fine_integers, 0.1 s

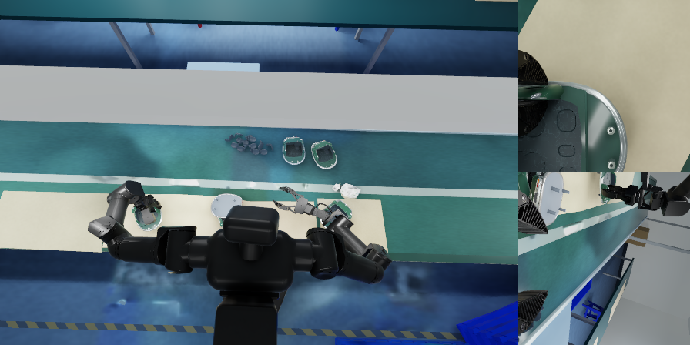R 303 -112 261, 43 89 -14, 88 -37 28, 62. L 253 568 85, 0 -1 -100, -49 87 -1, 17. Camera -33 -22 1506, 34 1 -94, 3 -100 0
30324,-11224,26061,-15496,-13297,-16165,6157,25335,56769,8490,8025,-30344,207,1665

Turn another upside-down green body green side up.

30326,-11236,26036,-15510,-13296,-16161,6220,25375,57393,7273,8097,-30360,-25,0
